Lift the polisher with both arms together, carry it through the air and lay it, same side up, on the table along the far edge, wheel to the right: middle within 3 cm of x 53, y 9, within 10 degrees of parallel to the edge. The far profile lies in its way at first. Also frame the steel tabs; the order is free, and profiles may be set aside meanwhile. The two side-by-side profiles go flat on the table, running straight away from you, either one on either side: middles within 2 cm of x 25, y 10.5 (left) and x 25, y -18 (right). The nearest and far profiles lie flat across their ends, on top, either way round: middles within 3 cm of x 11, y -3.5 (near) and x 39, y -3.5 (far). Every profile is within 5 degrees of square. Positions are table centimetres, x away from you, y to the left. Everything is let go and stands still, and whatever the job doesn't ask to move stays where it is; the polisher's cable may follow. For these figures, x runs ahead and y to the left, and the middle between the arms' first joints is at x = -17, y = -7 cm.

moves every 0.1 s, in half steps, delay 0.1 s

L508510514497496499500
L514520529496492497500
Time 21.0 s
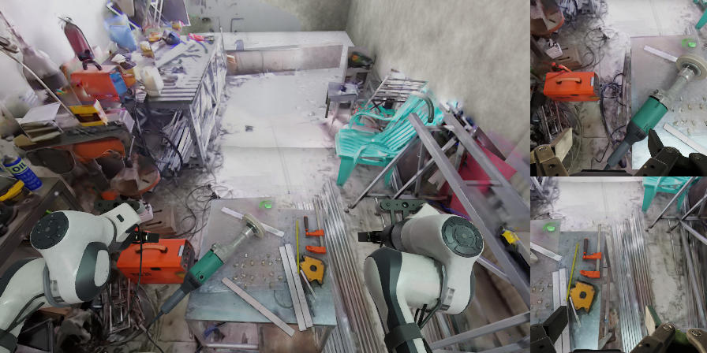C545 R582677357501586552600501497088e561637205 L400680360503588548600499496088e413635209

L524534551494486497500
L534544570493480495500
L537544571493480495500
L539546579492480493492
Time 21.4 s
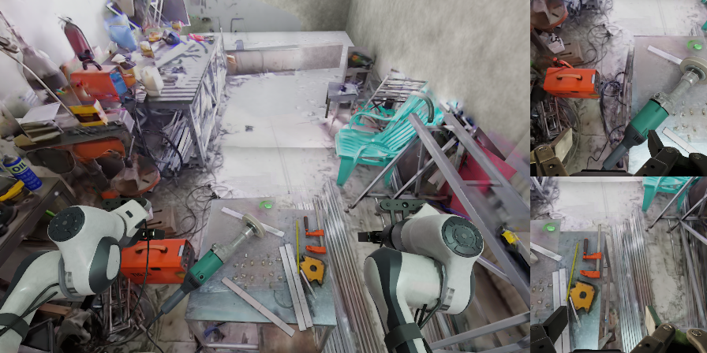C545 R582677357501586552600501497088e561637205 L403685365500589546600498503088e413630214

L538542582492480493492
L540540588491478491492
L532528574492482493500
L531530577492480493500
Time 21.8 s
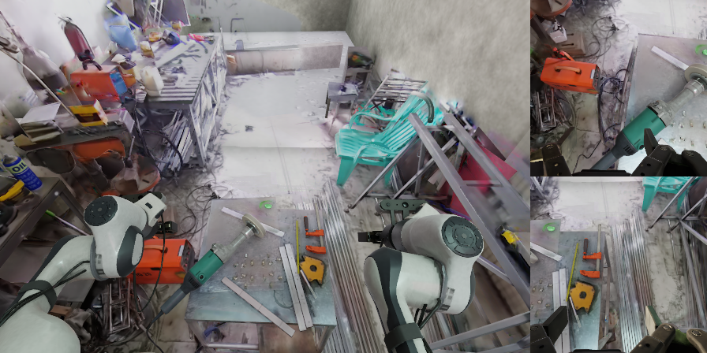C545 R582677357501586552600501497088e561637205 L408693374498591542599496512080e415620227

L531532581492478493500
L534536586492476493500
L527530574494480494500
L528534578494480494492
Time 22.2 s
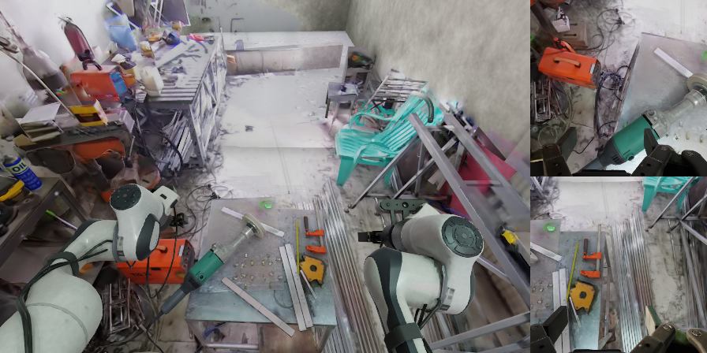C545 R582677357501586552600501497088e561637205 L413699383496593538597495522080e416613241

L529536582493478492492
L532538587492476493493
L527530577494482494500
L528534583493482495500
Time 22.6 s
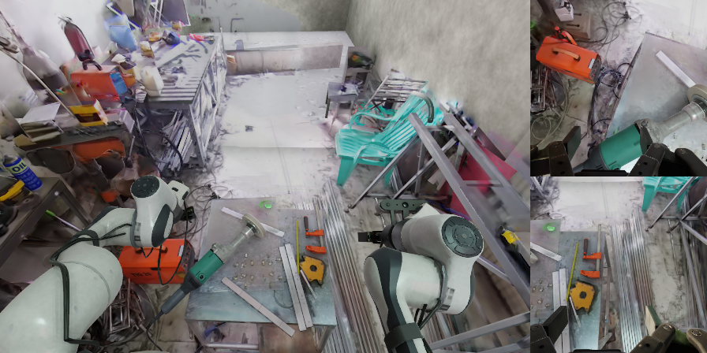C545 R582677357501586552600501497088e561637205 L418705392496594533595493532072e417609256

L527536586493480495500
L527540590494476497500
L521532580495482498500
L523536583495482498493
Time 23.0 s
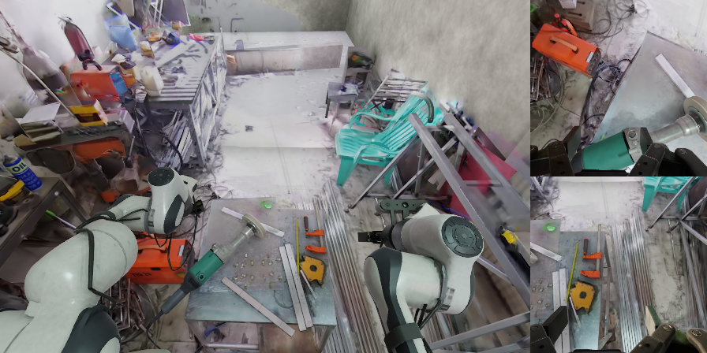C545 R582677357501586552600501497088e561637205 L423712401496596529591492541072e417607271

L524538585495480498493
L527540590494478497493
L523532579494482497500
L524536580494482497500
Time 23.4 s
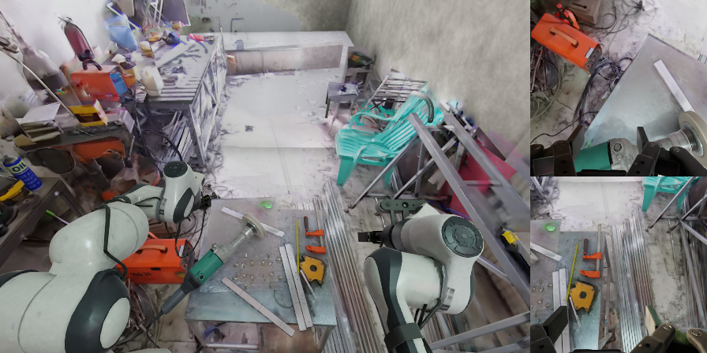C545 R582677357501586552600501497088e561637205 L427718411495597525586491550065e416608286

L524538580492480498500
L529540585490478499500
L525532571490482499500
L528534576490482499493
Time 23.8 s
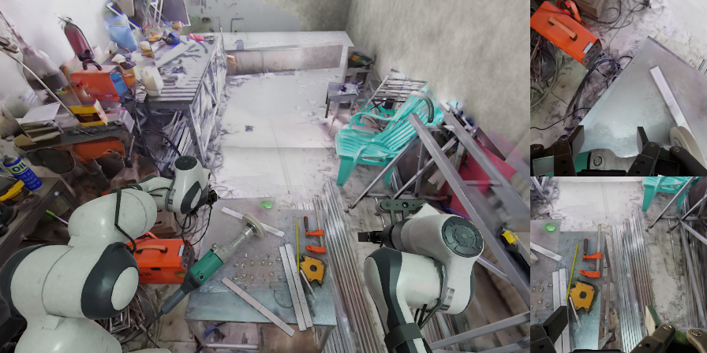C545 R582677357501586552600501497088e561637205 L431724421495598521581491558065e414612300

L530538579490480499493
L533540585490478499493
L526534572493482499500
L526538575491480500495
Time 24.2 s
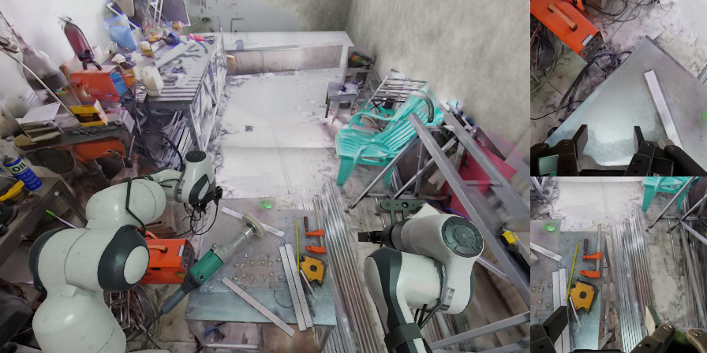C545 R582677357501586552600501497088e561637205 L436731430496599516575492566057e413618312

L527542577490476499500
L529544582488472500500
L522532568491480500500
L526540568490476499500
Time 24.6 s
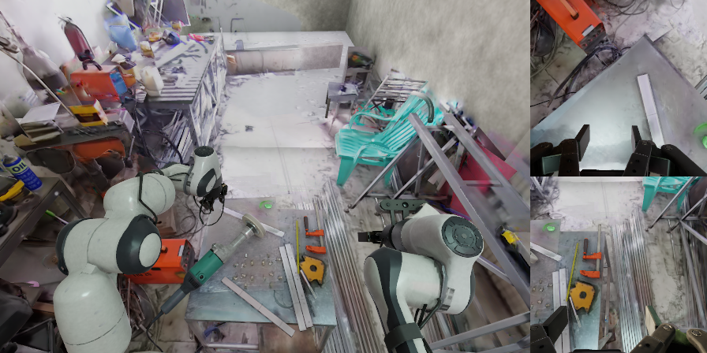C545 R582677357501586552600501497088e561637205 L441737438497599511567494574052e414626324

L528546567486468496500
L521536555489472497500
L530546554492480498500
L540554551495486498500
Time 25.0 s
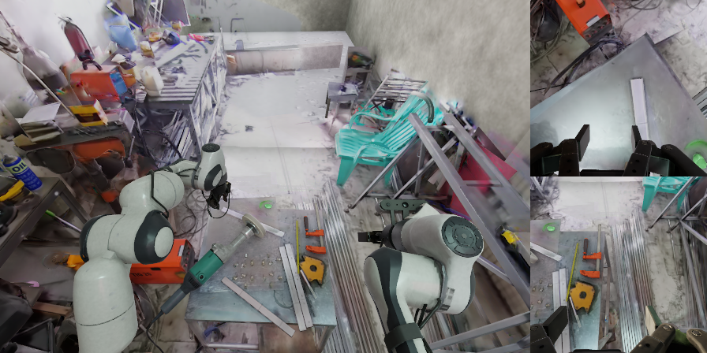C545 R582677357501586552600501497088e561637205 L444745445498600505557497582052e416636334

L541554546495490498500
L546562541495490498500
L546568538496490497500
L544564533497490499500
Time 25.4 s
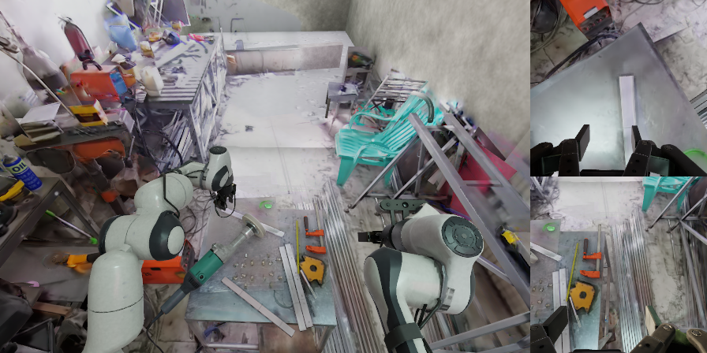C545 R582677357501586552600501497088e561637205 L450754450499600503554498584052e419646341

L539560524497490499500
L534550520497490499500
L529540516497492499500
L524530514499492498500
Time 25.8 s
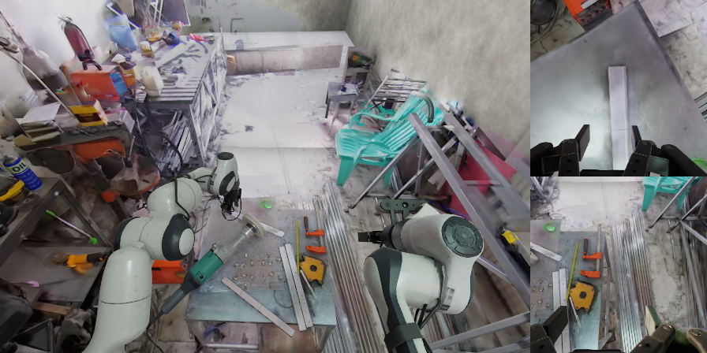C545 R582677357501586552600501497088e561637205 L455765452499600501551499586052e422655345

L518522513499494498500
L514512513
L513510511
L512508509499494498500
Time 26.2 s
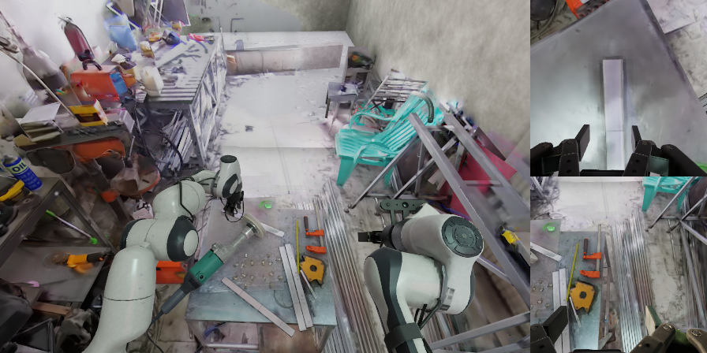C545 R582677357501586552600501497088e561637205 L457769453499600501550500587052e423659346

L514510508499494498500
L516512507499494498500
L517512506499494498500
L515508506
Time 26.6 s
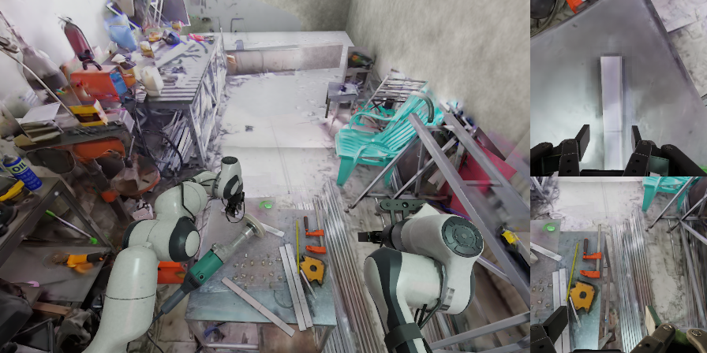C545 R582677357501586552600501497088e561637205 L458771453499600500549500587052e424661347

L511502508
L508498510
L506494510
L507494508
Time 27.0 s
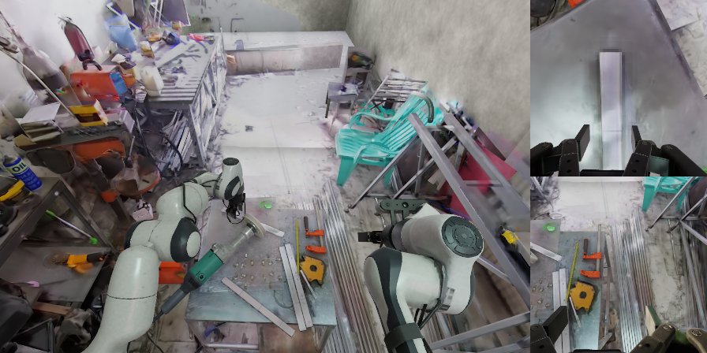C545 R582677357501586552600501497088e561637205 L459773452499600500548501588052e424662347

L507494508
L506496506
L505498504
hold
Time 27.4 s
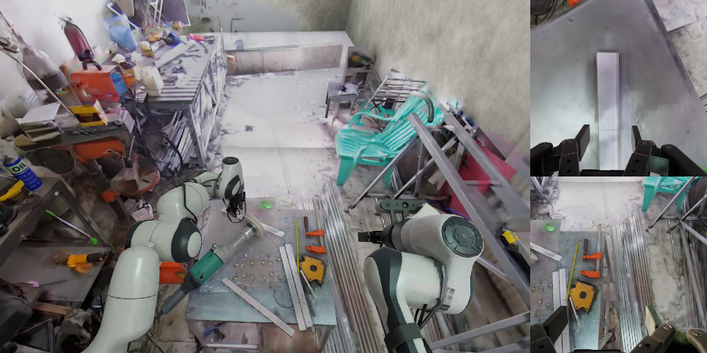C545 R582677357501586552600501497088e561637205 L460772453500600500547500588052e425662347

hold
hold
hold
hold
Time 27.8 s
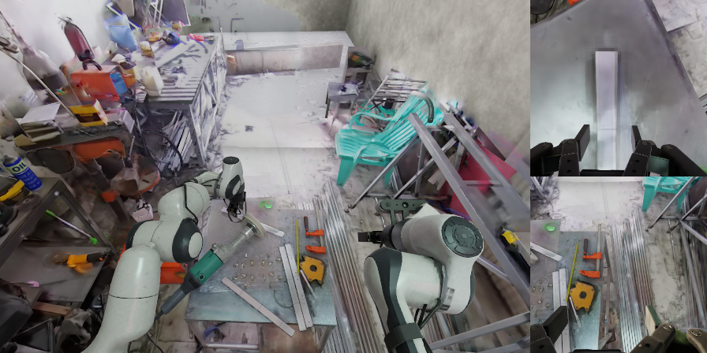C545 R582677357501586552600501497088e561637205 L460772454500600500547500588052e425663348

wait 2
L500504496
L500510491
L500510491
L500514488
L501516486
L500514488
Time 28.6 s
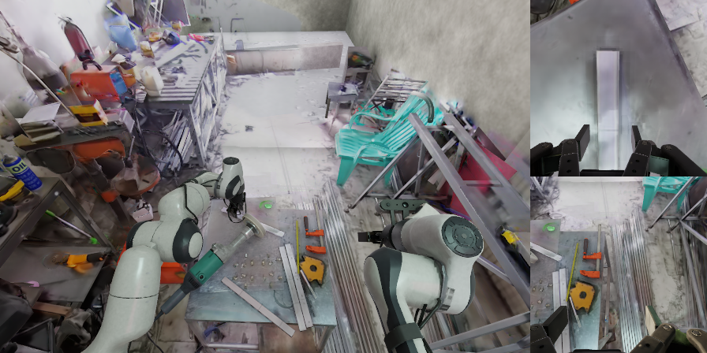C545 R582677357501586552600501497088e561637205 L460773453500600499547501588052e425663348

L500516488
L501518493
L501520493
L500522496
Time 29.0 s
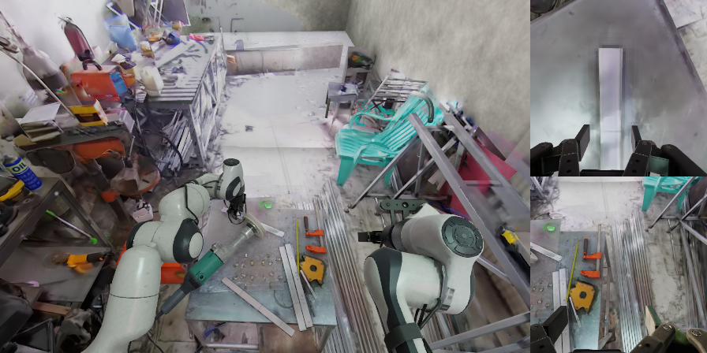C545 R582677357501586552600501497088e561637205 L460775452500600498547502588052e425664348

L501520497
L502520499
L502518499
L502516499
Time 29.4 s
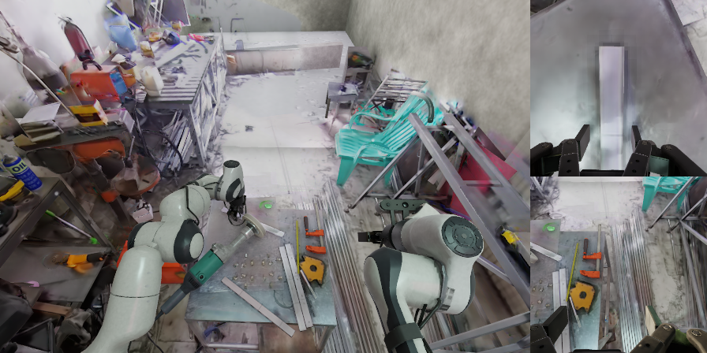C545 R582677357501586552600501497088e561637205 L460777452500600498547502588052e425665348

L502518499
L502520499
L500500500500500500500
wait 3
L500492500
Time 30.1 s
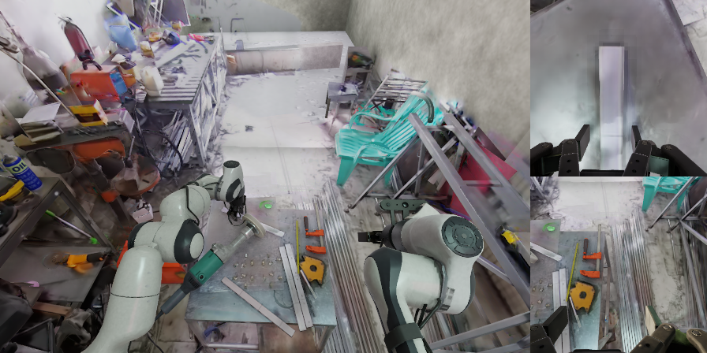C545 R582677357501586552600501497088e561637205 L460778452500600498546502589052e425665348

L500484500
L500484500
L500486500
L499490498500500500491
L498494497500500500491
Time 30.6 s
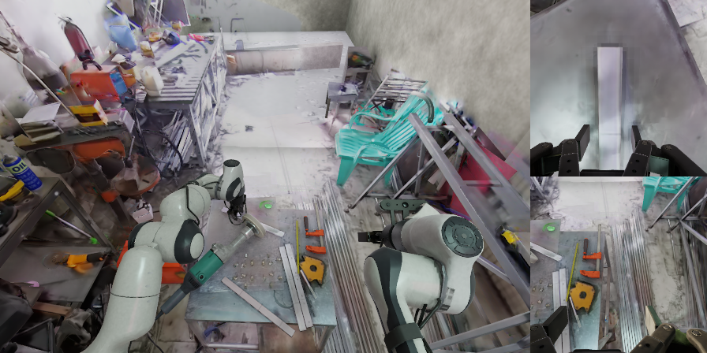C545 R582677357501586552600501497088e561637205 L460776452500600498546502589052e426665348

L498496497500502500483
L498496497500502500492
L498496497500502500460
L498496497500502500465
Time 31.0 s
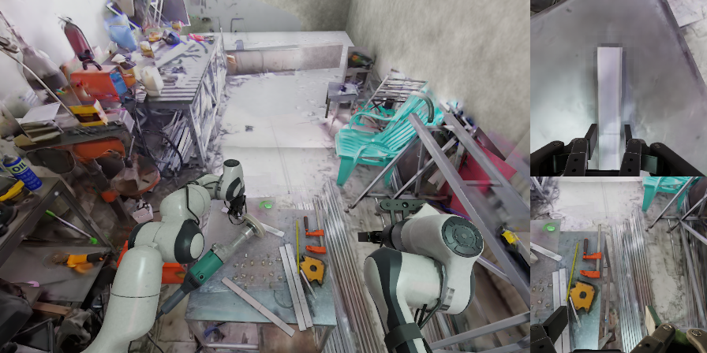C545 R582677357501586552600501497088e561637205 L460776452500600498546502589035e426665348

L498496497500502500466
L498496497500502500474
L498496497500502500474
L498496497500502500474
L498496497
L500498496
L500498496
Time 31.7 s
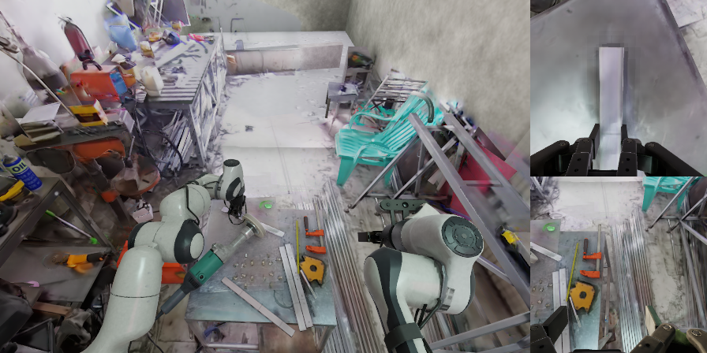C545 R582677357501586552600501497088e561637205 L460776452500600498546502589027e426665348

hold
L500484504
L501468511
L504440528
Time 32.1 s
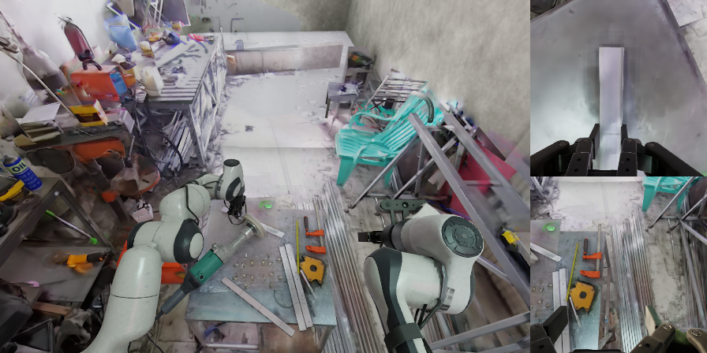C545 R582677357501586552600501497088e561637205 L460775452500600498547502588027e426664348

L507416542
L513382543
L516360541
L521352530500502500490
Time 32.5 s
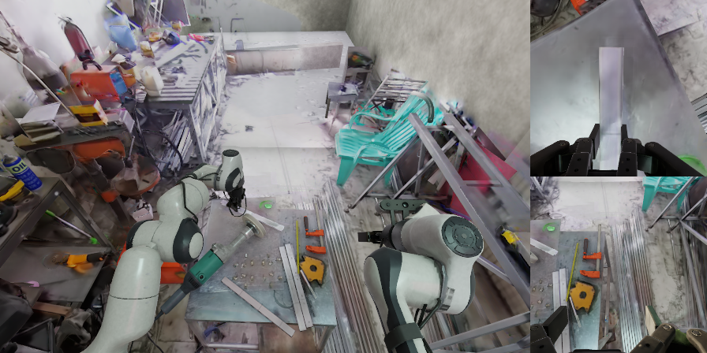C545 R582677357501586552600501497088e561637205 L460762455500600498547502588027e426661347

L520348519
L530374500502506499490
L538400486502510499490
L549442464500520500490
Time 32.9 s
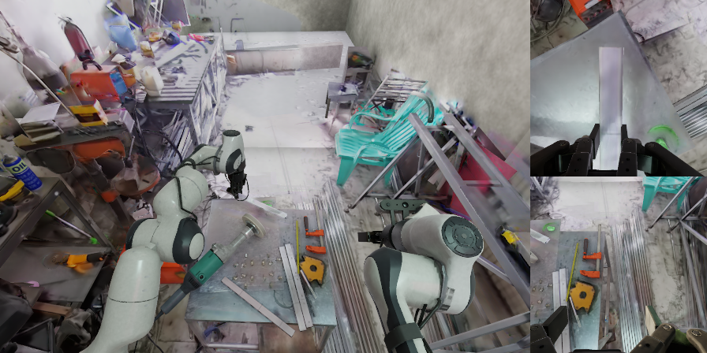C545 R582677357501586552600501497088e561637205 L464739456500600498549502587027e428657345

L558474445500530500490
L550496445497528499490
L552506441499528498490
L552506441502530499490
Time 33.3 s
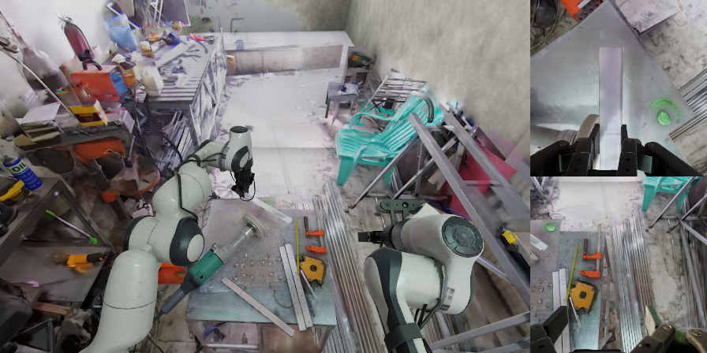C545 R582677357501586552600501497088e561637205 L472733449499600498561502579027e430650341

L559506437503532498490
L548504450504526500490
L549502448504526500490
L551502449504528500490
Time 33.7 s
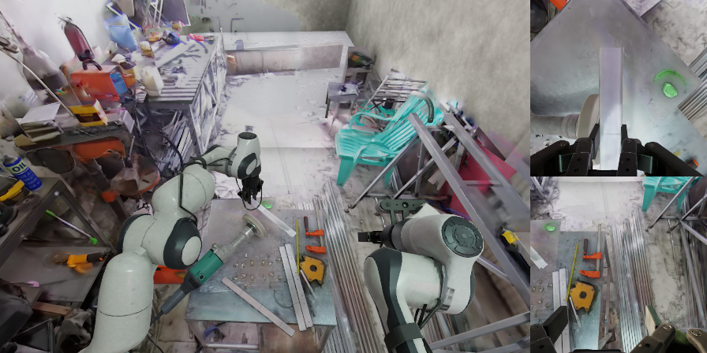C545 R582677357501586552600501497088e561637205 L481733440500600497572502569027e431643336

L556504444504530500490
L546504456505524502490
L549504457507526501490
L553504455507530501490
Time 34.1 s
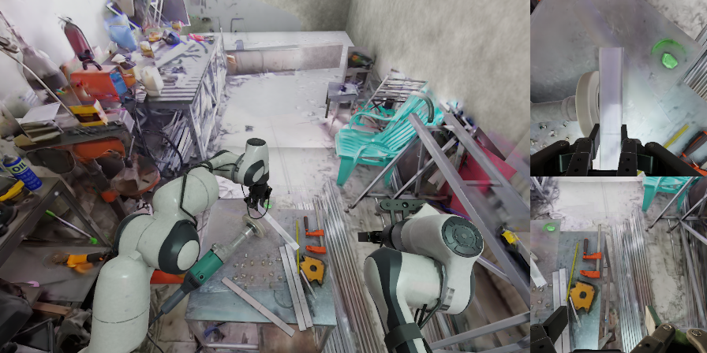C545 R582677357501586552600501497088e561637205 L490734430500600496581502559027e432638332

L557504450507534501490
L542502465508526502490
L542510465508526502490
L545518466510528501490
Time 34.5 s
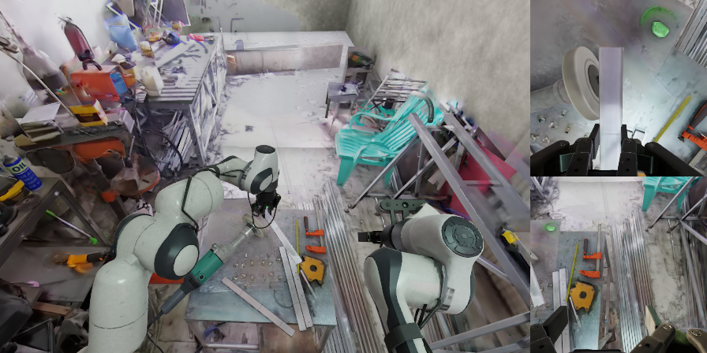C545 R582677357501586552600501497088e561637205 L498735421501600496588502547027e434634328

L545524466510530501490
L549538464510526501490
L546548463507522501490
L546558463507518501490
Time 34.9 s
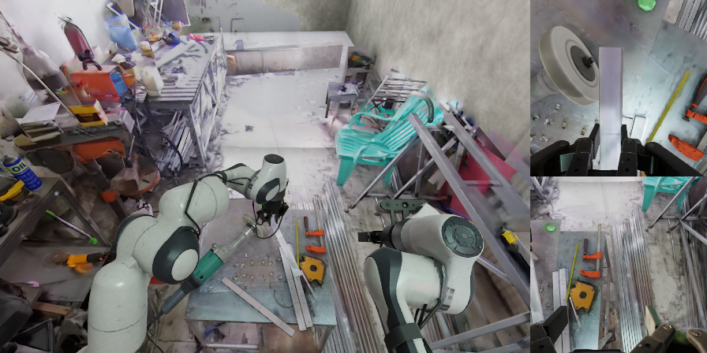C545 R582677357501586552600501497088e561637205 L505740413500600496594501535027e435633326

L536546478507514501490
L536552482509514500490
L537560484509514500490
L542572481509516500490
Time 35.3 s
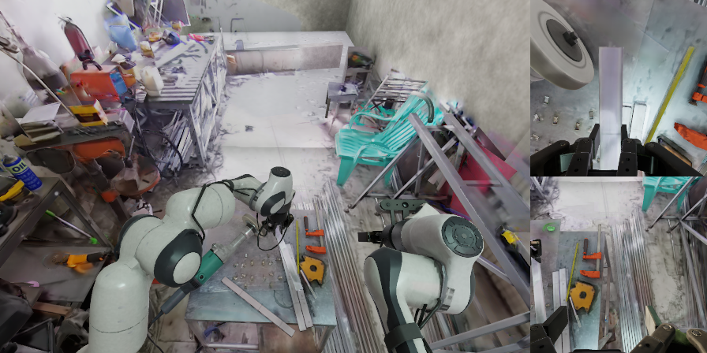C545 R582677357501586552600501497088e561637205 L509748405500600496596501528027e437633325

L539562488506514499490
L542568488506514499490
L540566494506514499490
L538562499508512498490
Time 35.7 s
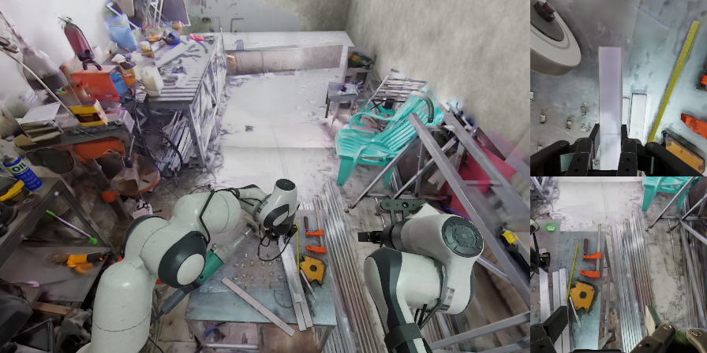C545 R582677357501586552600501497088e561637205 L513757399499600497597502522027e439634326

L533560507507510496490
L527554515508506498490
L521548521508504498490
L518542524506502499490
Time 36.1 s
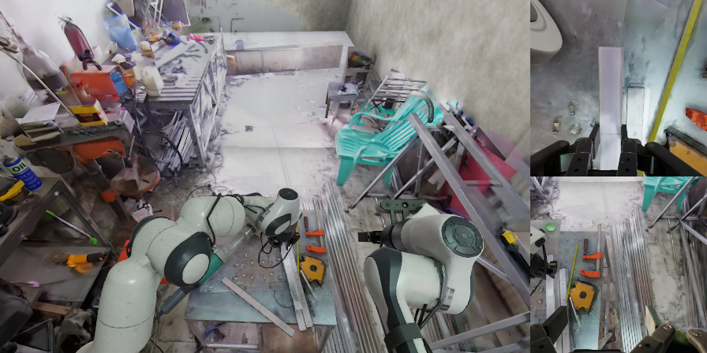C545 R582677357501586552600501497088e561637205 L515765396499600497598501519027e441637327

L518536524506502499490
L518532524506502499490
L521528525508502498490
L522526527508502498490
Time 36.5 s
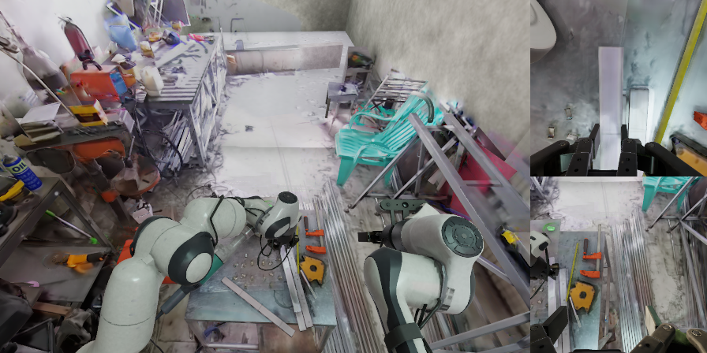C545 R582677357501586552600501497088e561637205 L515769396499600496598502518027e442639329

L522524527508502498490
L521524525508502498490
L521522525508502498490
L521518525506502499490
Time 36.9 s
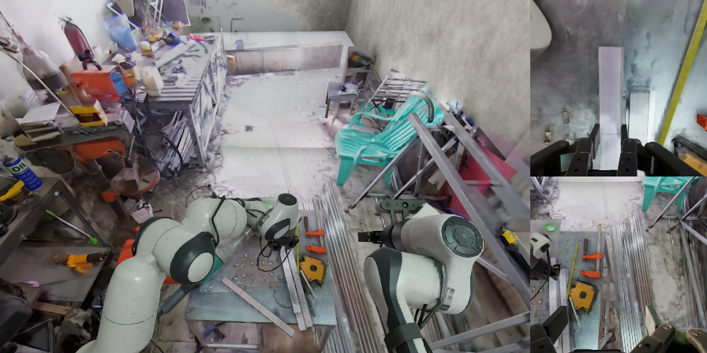C545 R582677357501586552600501497088e561637205 L515771396499600497598501518027e443640329

L521514525506500499490
L521512525506500499490
L522510527508500498490
L523510526508500498490
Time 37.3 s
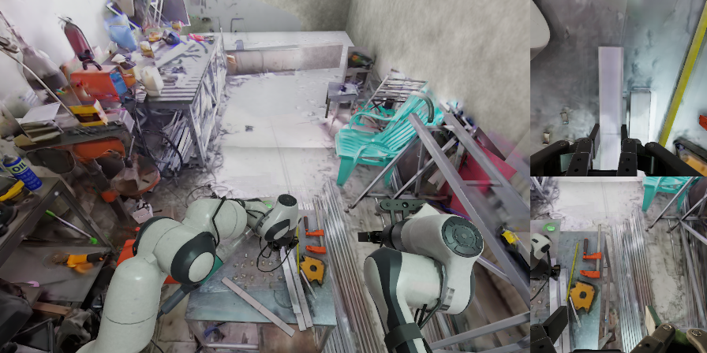C545 R582677357501586552600501497088e561637205 L515772396499600497598501518027e443641330

L522510522
L518508515
L511506512
L507504508
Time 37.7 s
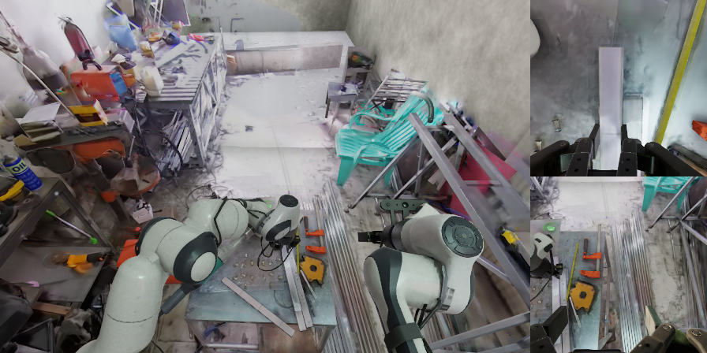C545 R582677357501586552600501497088e561637205 L517773399500600500599500517027e444642330

hold
hold
L498496497
L498496497
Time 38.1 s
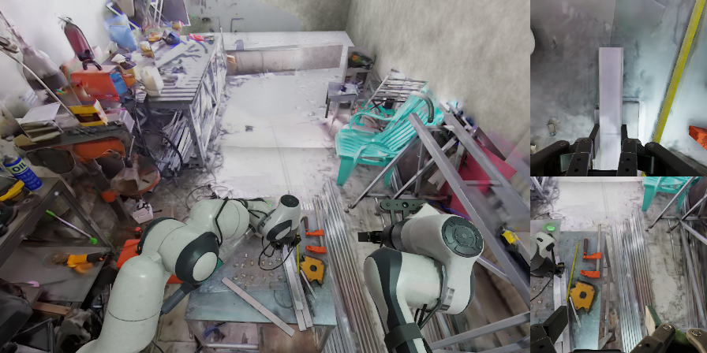C545 R582677357501586552600501497088e561637205 L518774400500600500598500518027e444644331

L498496497
L498496497
L498496497
L498496497
L498496497
L498496497
L498496497
L496496497
L496498497
L496498497
L496498497
L496498497
L496498497498502501518
L495498496498502501518
L495500496498502501518
L495500496498502501511
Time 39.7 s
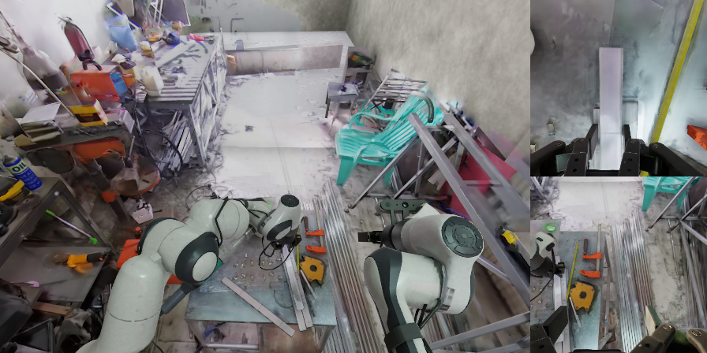C545 R582677357501586552600501497088e561637205 L518773400500600501598500518039e444643331

L495502496
L495504496
L495502496
hold
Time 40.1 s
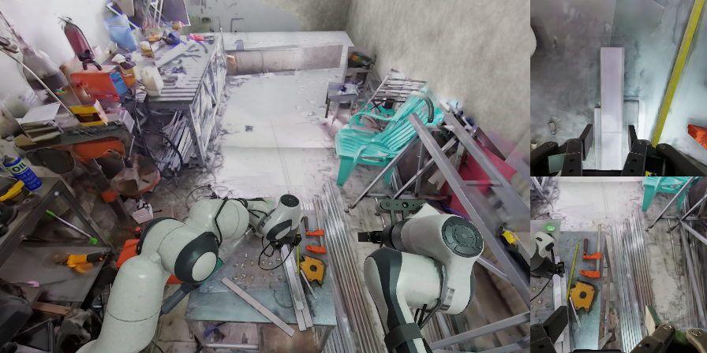C545 R582677357501586552600501497088e561637205 L517773400500600500598500518045e444643331

hold
hold
hold
L499476498
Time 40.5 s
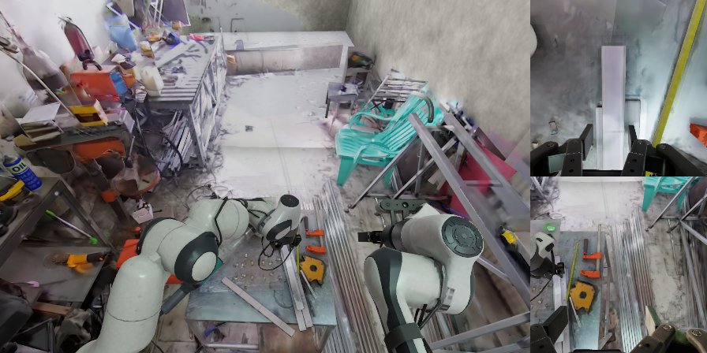C545 R582677357501586552600501497088e561637205 L517773399500600500598500518045e444643331

L500454496
L488430486
L475416475
L470426471
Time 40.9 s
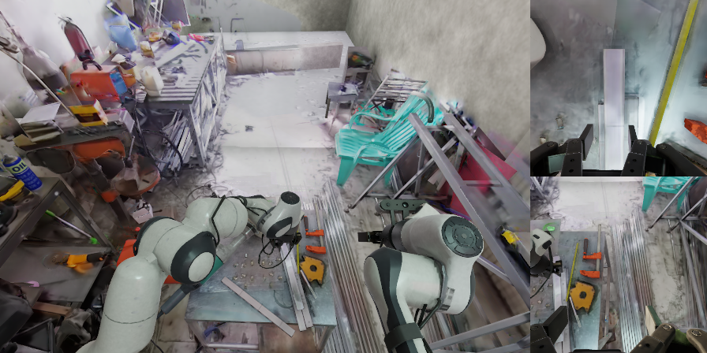C545 R582677357501586552600501497088e561637205 L517768399499600501599501517045e442640329

R487508505498502501500 L455438456497508499506
R473514508497504502500 L442454445495518498506
R469516510497506502500 L450470450494518497506
R450524516495508503500 L443476447494518497506
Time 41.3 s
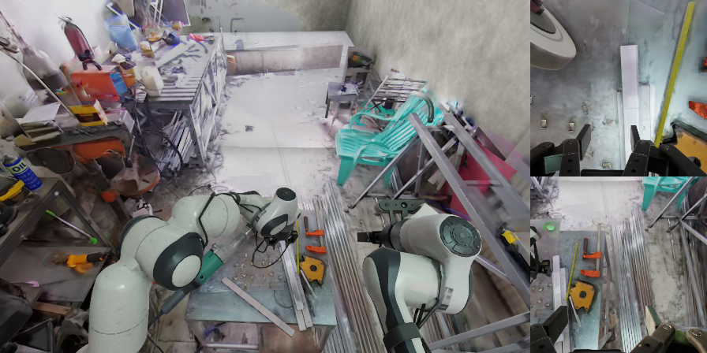C545 R582677357502586551600500497088e560636205 L510758395498600501599502510050e437631323

R437528523494510506500 L439476447495518496506
R426534527492512507500 L436476442495520496506
R440526524494510506500 L452478455499514494500
R435530527494512506500 L452476455499512494506
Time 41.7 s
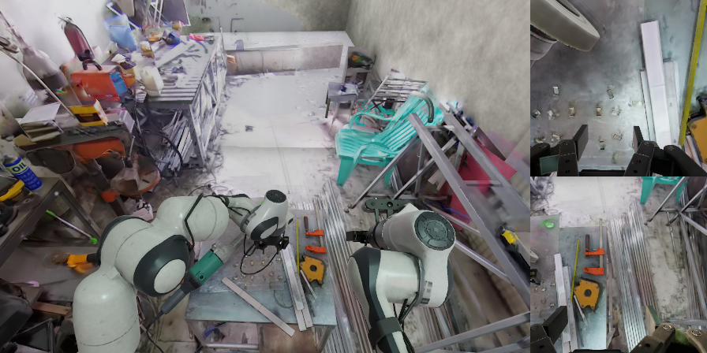C545 R574681359503588548600500492088e559634207 L499755387496600497600504499056e432624317

R428534531493514508500 L452474455500514491505
R414538534491516509500 L445472450500518491505
R429532528492512507500 L457476464501512493500
R426532532492512507500 L452474463501512493506
